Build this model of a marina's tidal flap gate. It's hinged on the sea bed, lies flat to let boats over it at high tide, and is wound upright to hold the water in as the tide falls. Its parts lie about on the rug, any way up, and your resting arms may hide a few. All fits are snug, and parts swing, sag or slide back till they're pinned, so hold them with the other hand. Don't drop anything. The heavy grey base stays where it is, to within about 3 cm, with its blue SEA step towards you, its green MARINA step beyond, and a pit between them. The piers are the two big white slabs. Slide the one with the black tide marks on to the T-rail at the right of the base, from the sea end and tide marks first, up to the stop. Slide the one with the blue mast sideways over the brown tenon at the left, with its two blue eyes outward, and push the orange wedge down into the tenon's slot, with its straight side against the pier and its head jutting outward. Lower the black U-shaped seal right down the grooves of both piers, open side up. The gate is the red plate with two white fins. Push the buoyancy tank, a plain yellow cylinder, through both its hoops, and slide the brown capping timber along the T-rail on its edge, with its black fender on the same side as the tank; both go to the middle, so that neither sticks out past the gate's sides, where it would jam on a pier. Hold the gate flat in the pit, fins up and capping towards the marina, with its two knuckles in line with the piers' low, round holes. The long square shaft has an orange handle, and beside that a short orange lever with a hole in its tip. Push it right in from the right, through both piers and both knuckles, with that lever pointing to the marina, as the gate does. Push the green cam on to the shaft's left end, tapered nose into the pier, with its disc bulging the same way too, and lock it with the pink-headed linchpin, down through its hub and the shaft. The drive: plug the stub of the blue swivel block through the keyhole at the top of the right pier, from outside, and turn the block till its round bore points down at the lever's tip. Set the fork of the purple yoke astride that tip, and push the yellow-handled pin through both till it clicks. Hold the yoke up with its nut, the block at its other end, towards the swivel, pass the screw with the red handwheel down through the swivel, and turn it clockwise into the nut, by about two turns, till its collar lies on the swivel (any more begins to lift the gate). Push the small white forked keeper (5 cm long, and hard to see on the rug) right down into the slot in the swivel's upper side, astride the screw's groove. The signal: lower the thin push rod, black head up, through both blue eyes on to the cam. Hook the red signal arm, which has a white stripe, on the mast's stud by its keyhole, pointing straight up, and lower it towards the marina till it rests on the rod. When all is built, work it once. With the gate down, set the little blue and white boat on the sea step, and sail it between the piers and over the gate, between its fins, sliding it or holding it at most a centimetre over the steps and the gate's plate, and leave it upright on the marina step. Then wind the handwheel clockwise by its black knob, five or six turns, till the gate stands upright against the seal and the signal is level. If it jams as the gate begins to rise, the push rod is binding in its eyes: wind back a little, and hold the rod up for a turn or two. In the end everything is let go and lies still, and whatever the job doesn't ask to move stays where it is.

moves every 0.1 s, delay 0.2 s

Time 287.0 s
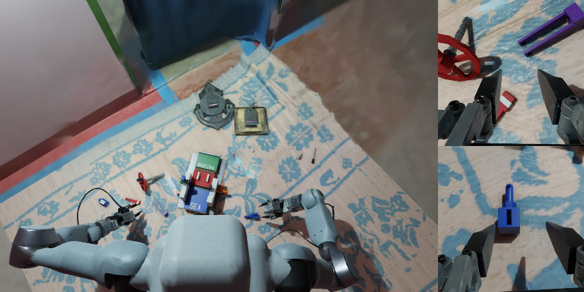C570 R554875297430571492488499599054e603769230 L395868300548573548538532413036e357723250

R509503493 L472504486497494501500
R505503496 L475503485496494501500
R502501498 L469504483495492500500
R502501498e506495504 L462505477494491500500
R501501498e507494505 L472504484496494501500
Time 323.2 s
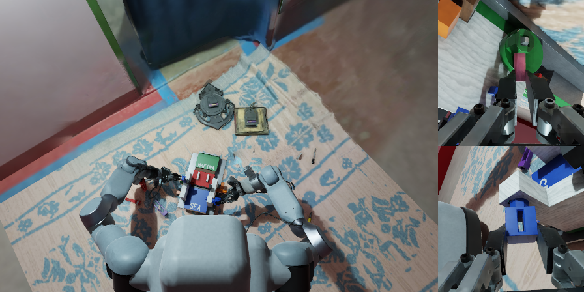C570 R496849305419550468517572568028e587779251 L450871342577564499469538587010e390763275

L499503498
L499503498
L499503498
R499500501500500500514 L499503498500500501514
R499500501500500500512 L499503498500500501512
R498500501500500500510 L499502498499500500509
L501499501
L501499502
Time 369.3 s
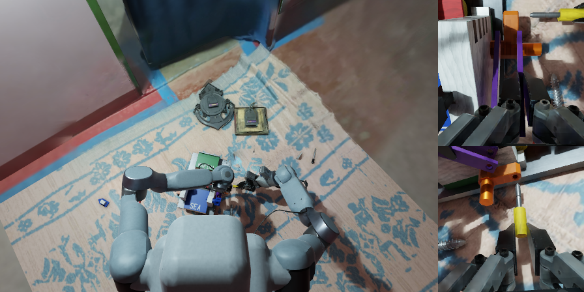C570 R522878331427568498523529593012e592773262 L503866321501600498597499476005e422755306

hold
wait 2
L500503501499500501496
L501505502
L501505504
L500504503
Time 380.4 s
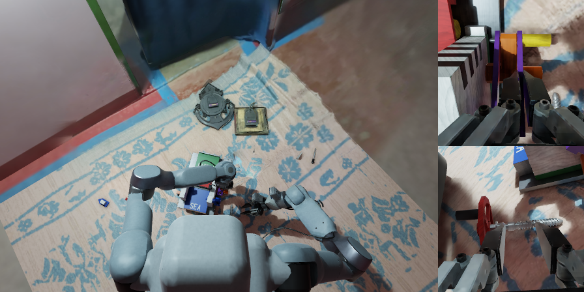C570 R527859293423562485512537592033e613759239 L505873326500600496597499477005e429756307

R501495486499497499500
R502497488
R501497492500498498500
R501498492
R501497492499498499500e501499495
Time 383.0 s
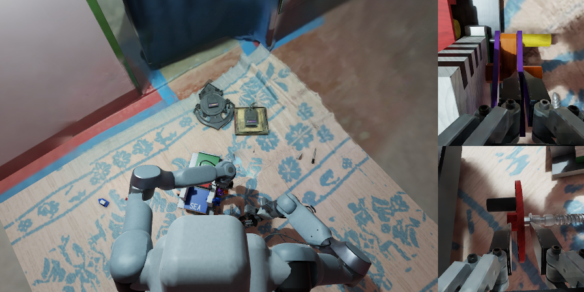C570 R520865281427565479507538592020e611762235 L505873326500600496597499477005e429756307

R497503500
R498502500
R500501500500500500480
R500501500500500500480
R500500500500500500489
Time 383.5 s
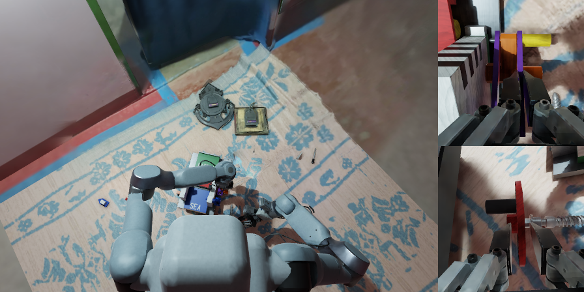C570 R519866281427565479507538592011e610762235 L505873326500600496597499477005e429756307

R500500500500500500494
R500500500500500500494
R500501500500500500494
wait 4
R500495500
R500490500
R494478497
R487470494499500500494
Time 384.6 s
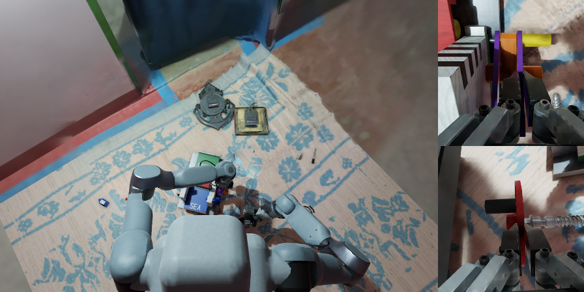C570 R519865281427565479507538592007e611761235 L505873326500600496597499477005e429756307

R475465487496500501494
R467463483494501501494
R465460483494504504494
R467458486494507507494
R475458491493509509494
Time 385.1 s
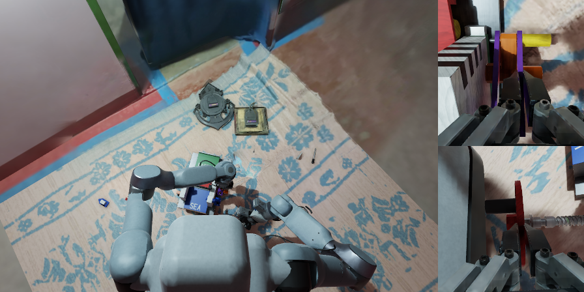C570 R508849274426563476510546588007e614758231 L505873326500600496597499477005e429756307

R479456497492511511494
R486460503493513512494
R490462504494513513494
R497469507494512513494
R501472511495512513494
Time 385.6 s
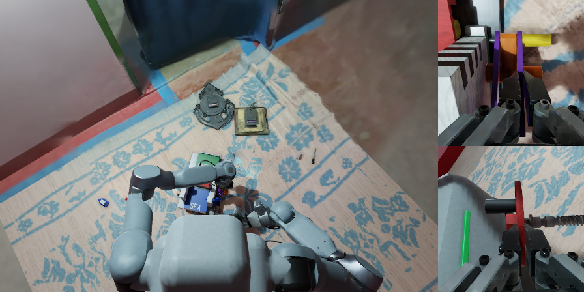C570 R497826273409540487517562577007e615754222 L505873326500600496597499477005e429756307

R505478514496513513494
R507480513496512513494
R506489511497508508494
R504497509499504504494
R502497509499503504494
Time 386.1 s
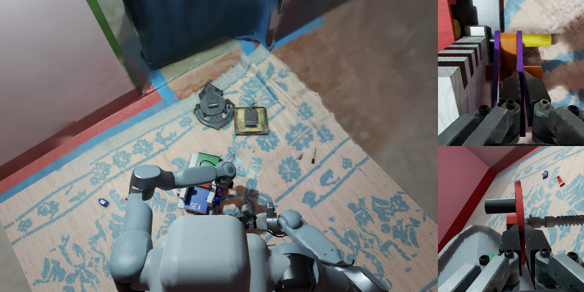C570 R499817278403522502517570569007e615752215 L505873326500600496597499477005e429756307

R502498507499503503494
R503500507
R502502506
R501501505
R500499502
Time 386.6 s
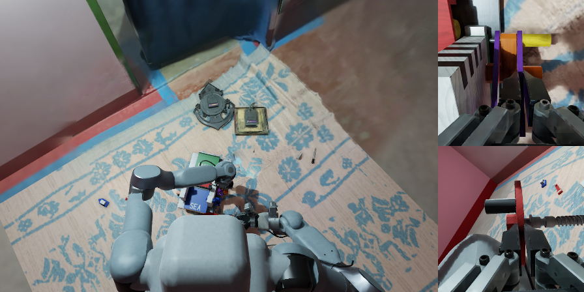C570 R500817282402519505517571568007e614753214 L505873326500600496597499477005e429756307

hold
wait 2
R501501501
R503502501501499501494
R503503503
R502504503
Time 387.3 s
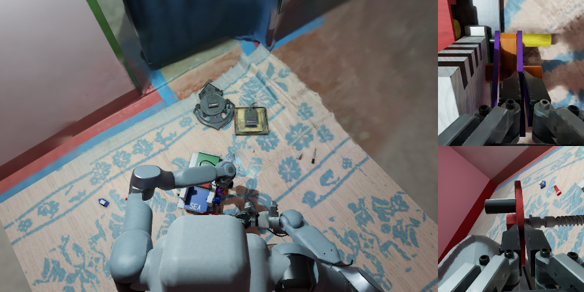C570 R500818282402518504516571569007e613754215 L505873326500600496597499477005e429756307

R501503503
R500503503
R500503504
R501503503
R501503503
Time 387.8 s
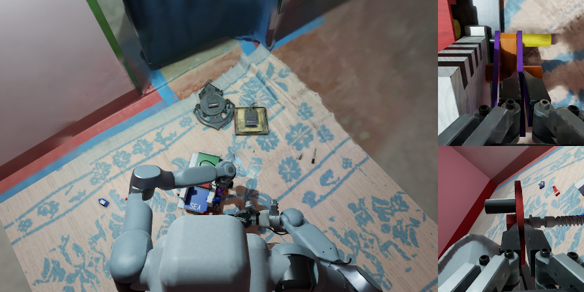C570 R501819284402518504516571569007e613755216 L505873326500600496597499477005e429756307

R501503503
R500503503
R500503503
R501504504
R502505505
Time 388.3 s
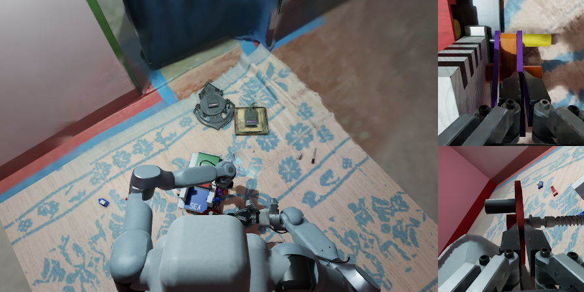C570 R501821285402518504516571569007e612757217 L505873326500600496597499477005e429756307

R502507507
R500500500500500500494
hold
hold
hold
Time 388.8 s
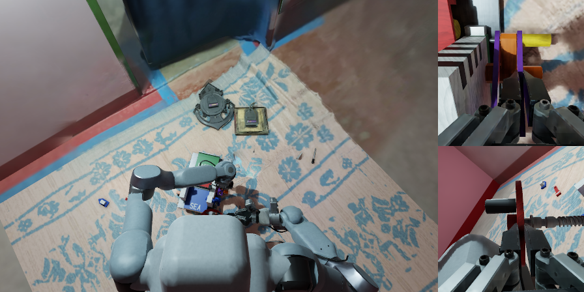C570 R501821285401517503514571569007e611758218 L505873326500600496597499477005e429756307

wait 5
R500500500501501500494
R501501501
R501502501
R502503502500500499494
R502502503
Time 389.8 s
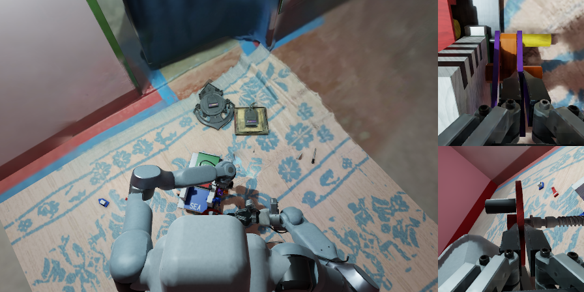C570 R502821285402517504515570569007e611757217 L505873326500600496597499477005e429756307

R500502503
R500502503
R499503502
R499503502
R500503502
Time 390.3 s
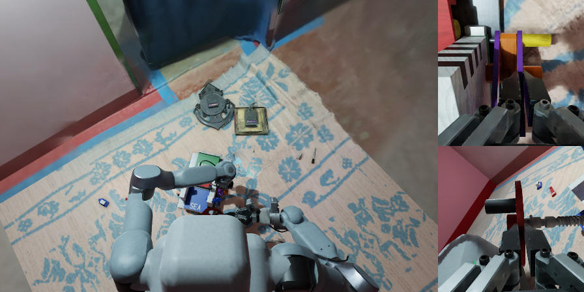C570 R502822287402518505516570569007e611758218 L505873326500600496597499477005e429756307

R500503502
R500504503
R500504503
R500505505
R501507506
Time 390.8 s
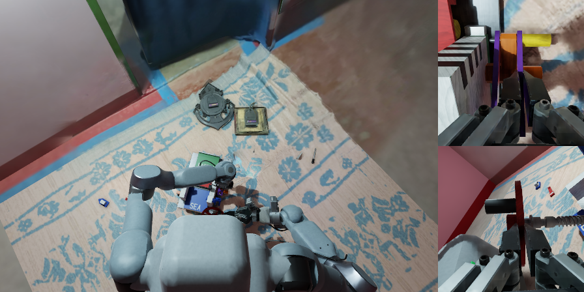C570 R502823288402517504515570569007e610759219 L505873326500600496597499477005e429756307

R502510508
R502512510
R500500500500500500494
R500500500500500500494
hold
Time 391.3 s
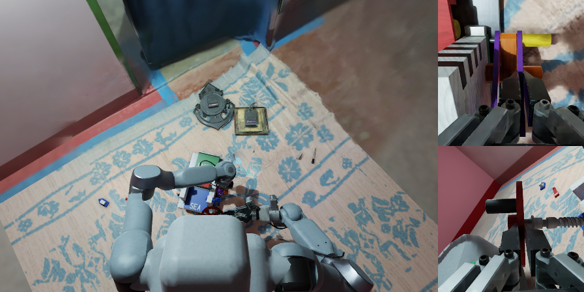C570 R502823288401515502512571569007e609761221 L505873326500600496597499477005e429756307

R500501502
hold
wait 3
R500501500500502499494
R500501500500503499494
R501502502
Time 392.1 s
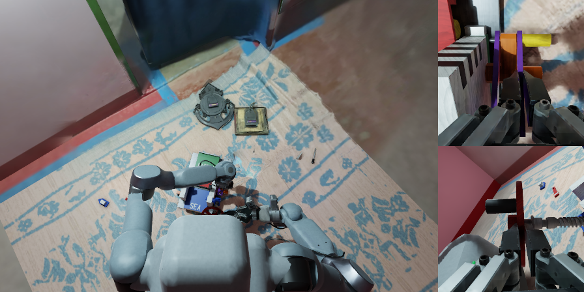C570 R501823288401515503513571569007e609761220 L505873326500600496597499477005e429756307

R503504503
R503505504500501498494
R504506505
R503505505
R502506505500501499494
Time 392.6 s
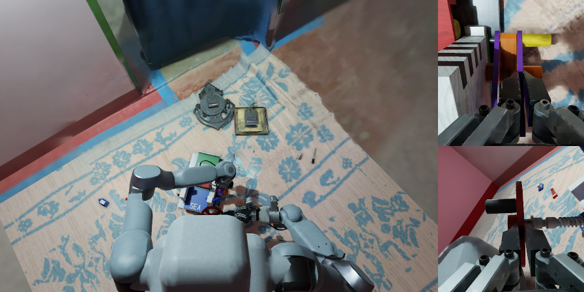C570 R501823288401515504514571569007e609761220 L505873326500600496597499477005e429756307

R503508508
R503511510
R504514512
R505517515501502498494
R500500500500500500493
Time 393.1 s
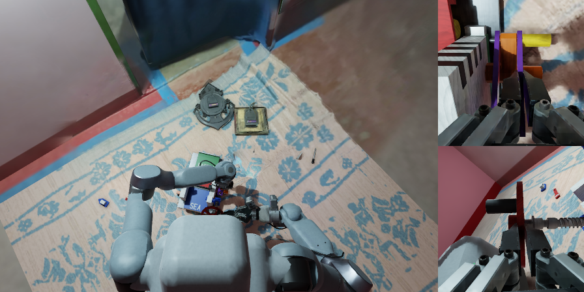C570 R501823288401512502510572569008e609762221 L505873326500600496597499477005e429756307

R500500500500500500493
R501502502
R501502502
R500502502
R500502502
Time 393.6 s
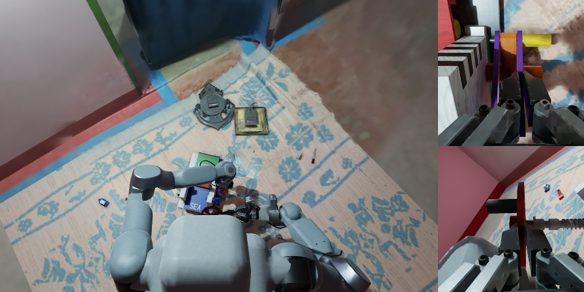C570 R501823288401511501508572569008e608762221 L505873326500600496597499477005e429756307

R501501500501503498493
R502500499502506496493
R503501501502505496493
R504502504
R504503506500501499494
R504505507
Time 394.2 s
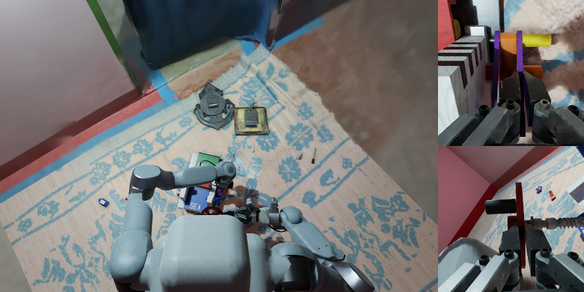C570 R501823288401515506515570569007e609760218 L505873326500600496597499477005e429756307

R503505505
R501504505
R502507507500501499494
R502510510
R503513513
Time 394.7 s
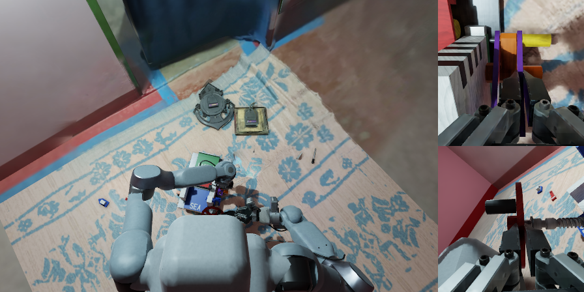C570 R501823288401513505513571569007e609761219 L505873326500600496597499477005e429756307

R505516515
R507519517501503497493
R500500500500500500493
R500500500500500500493
R501502502
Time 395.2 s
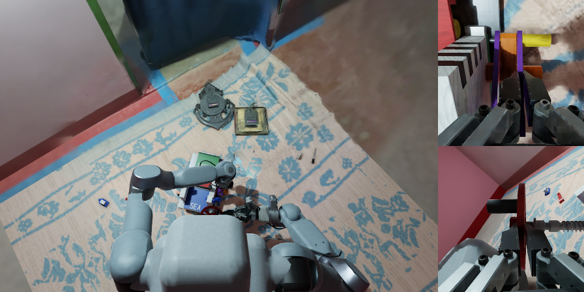C570 R500823288400509503509571569008e607763221 L505873326500600496597499477005e429756307

R501502502
R501502501500501499493
R501501500500502498493
R501499499501503496493
R502497498501503496493
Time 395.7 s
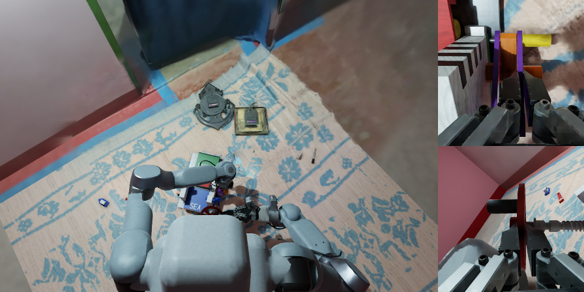C570 R500823288401510503510571569008e608762220 L505873326500600496597499477005e429756307

R501496497
R500496497500501499494
R500497498
R500497498
R500498499
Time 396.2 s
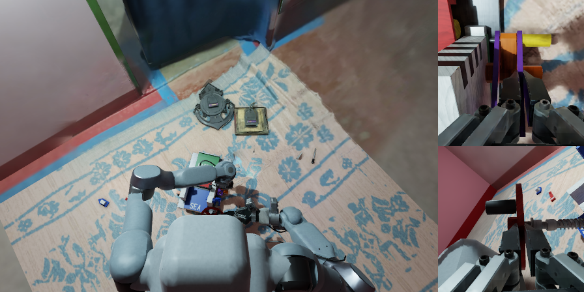C570 R501822288401515507516570569007e610760218 L505873326500600496597499477005e429756307

R500498499
R500498499
R500498499
R500498499
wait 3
R498499499
R497500498
R498500498
R498500499
R499501500
R499502501
R499503502
R500505503
R500506504
R501507505
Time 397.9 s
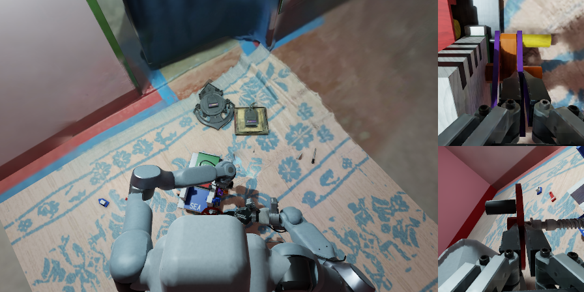C570 R501823288401514507515571569007e609760218 L505873326500600496597499477005e429756307

R500506504
R500507506
R500500500500500500494
hold
hold
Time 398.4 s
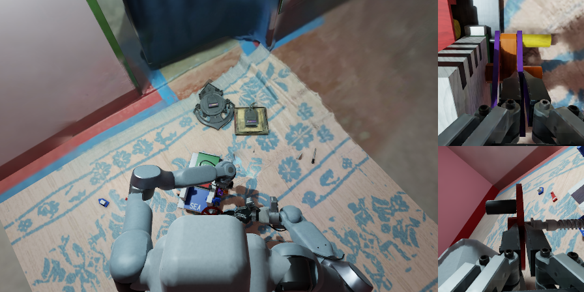C570 R501823288401513506513571569007e609761219 L505873326500600496597499477005e429756307

R500502501
R500502501
hold
hold
hold
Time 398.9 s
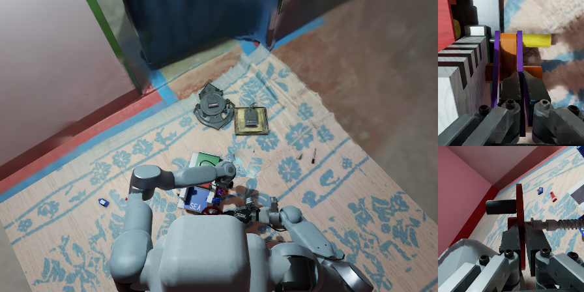C570 R501823288401514507514571569007e609761218 L505873326500600496597499477005e429756307

R498501499
R496502498500502499494
R497502498
R498501499
R500502500
R500502501
R500503502
R501504503
R501505504
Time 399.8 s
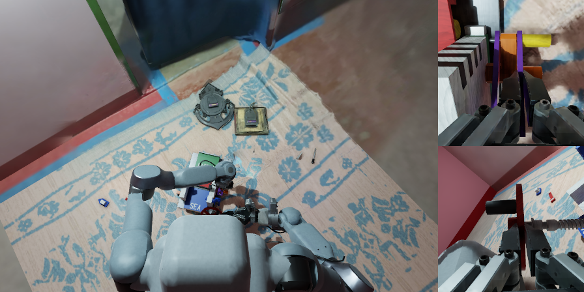C570 R500823288401514508515570569007e609760217 L505873326500600496597499477005e429756307

R500500500
R500500500500500500494
hold
hold
hold
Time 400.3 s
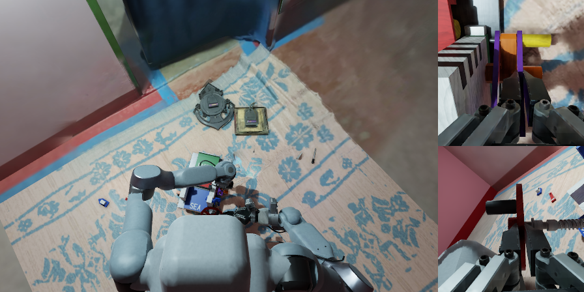C570 R500823288401513507515571569007e609761218 L505873326500600496597499477005e429756307

hold
R500500500
R499499499
R499499498
R500499498
R500499498
R499500498
R500500498
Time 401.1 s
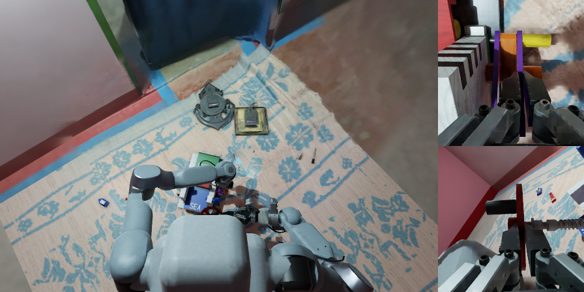C570 R500823288401514507515571569007e609761218 L505873326500600496597499477005e429756307

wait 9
R500500501
R500501501
R500501502
R500502502
R500502502
R500503503
R500503503
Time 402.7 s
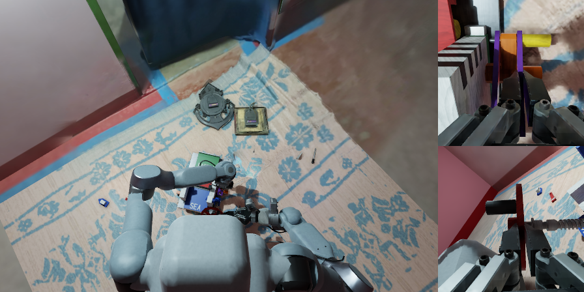C570 R501824288401513507515571569007e608761218 L505873326500600496597499477005e429756307

R500505504
R501506506
R500500500500500500494
R500500500
hold
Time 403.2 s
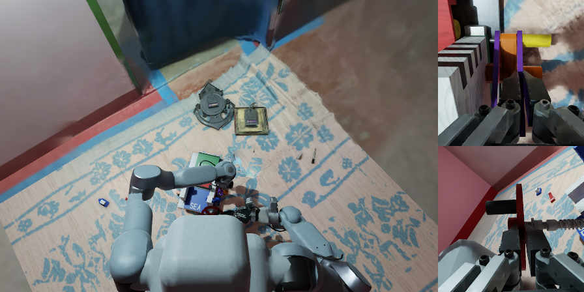C570 R501824289401513507514571569007e608762219 L505873326500600496597499477005e429756307

R500502502
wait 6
R500500500
R501499499
R501500500
R501501501
R502501501
R501502502
R501503503
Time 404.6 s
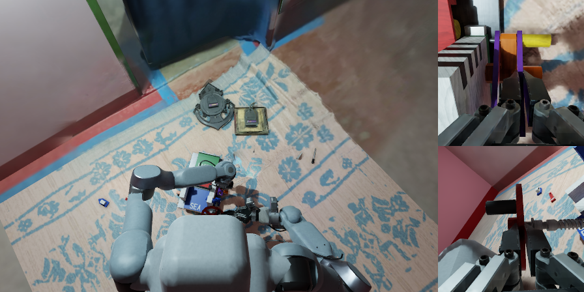C570 R501825289401513507514571569007e608762219 L505873326500600496597499477005e429756307

R502504504
R502505505
R502505505
R501503503
R501503503
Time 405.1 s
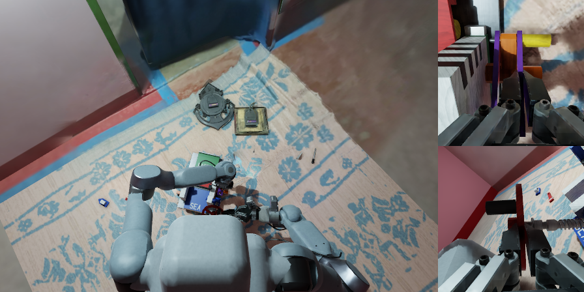C570 R502827291401513507514571569007e607763220 L505873326500600496597499477005e429756307

R502504504
R502504504
R502504504
R501505505
R502505505
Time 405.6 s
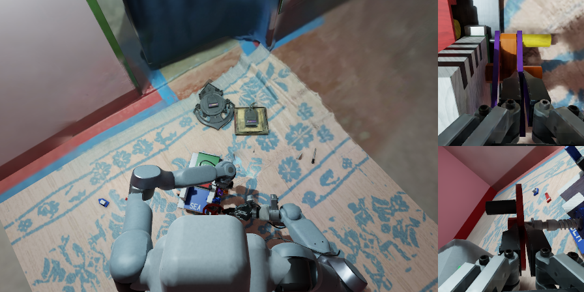C570 R502829293401513507514571569007e606765222 L505873326500600496597499477005e429756307

R502504505
R502505505
R502504505
R502505504
R502505505
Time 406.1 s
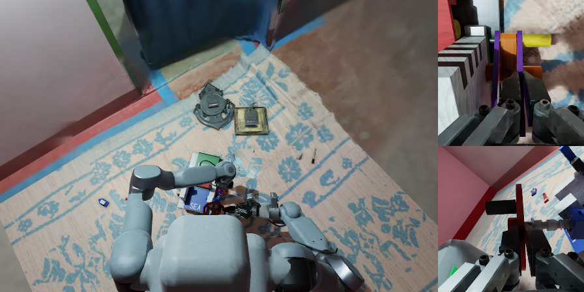C570 R503831295401513507514571569007e604767224 L505873326500600496597499477005e429756307

R501504504
R502504504
R502505504
R502504504
R501502503
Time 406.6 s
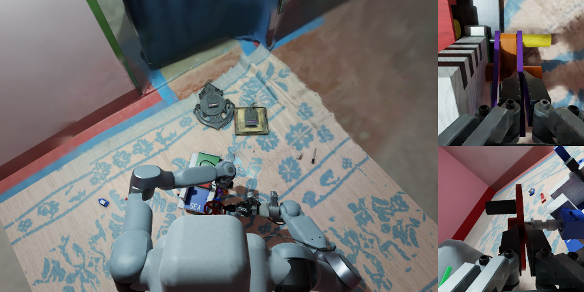C570 R503833297401512507514571569007e603768226 L505873326500600496597499477005e429756307

hold
hold
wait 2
R501501501
R501502502499500500494
R501503503
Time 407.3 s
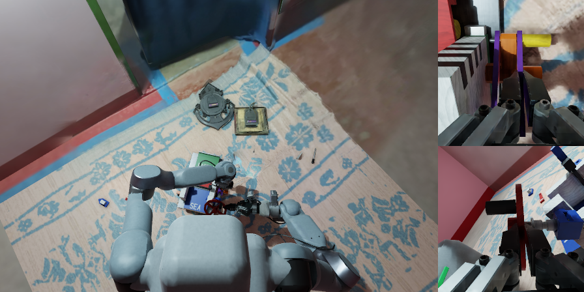C570 R504833298401513507514571569007e603769227 L505873326500600496597499477005e429756307

R501503504
R501503504
R501503503
R501503503
R501503503
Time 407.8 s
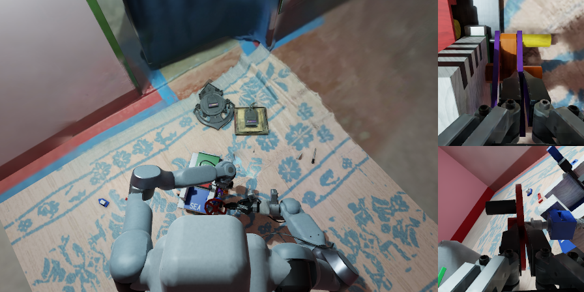C570 R504835300401513507514571569007e602769228 L505873326500600496597499477005e429756307

R501502502e504498505
R500502502e504497505
R501502502
R501502502
R501502502
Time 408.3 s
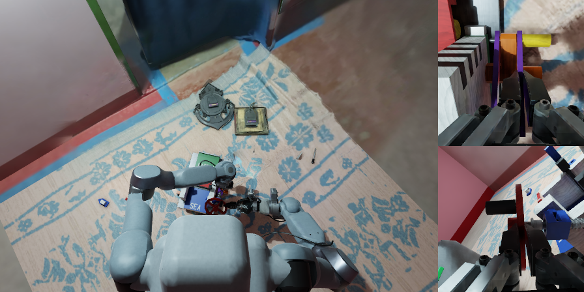C570 R504836300401512506513571569007e602769230 L505873326500600496597499477005e429756307

R501502502
R501501502
R501501502
R501502502
R501502502
R501501502
R501501501
R501502501
R501502502
R501501502
R501501501
R501502501
R501502502
R501501502
R501501501
R501502501
R501502502
R501501502
R501501501
R501502501
R501502502
R501501502
R501501501
R501501501
R501502502500501499514
R501502502500501499512
R501501501500501500509
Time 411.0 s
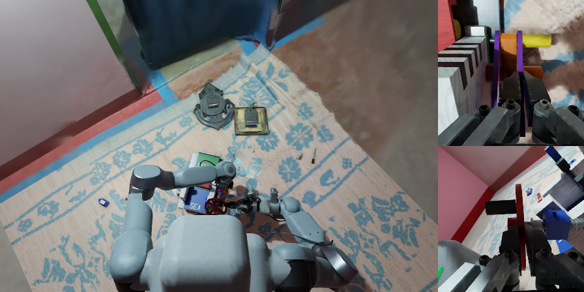C570 R504836301401512506513571569008e602770231 L505873326500600496597499477005e429756307

hold
hold
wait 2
R506500500
R511499500
R522498499
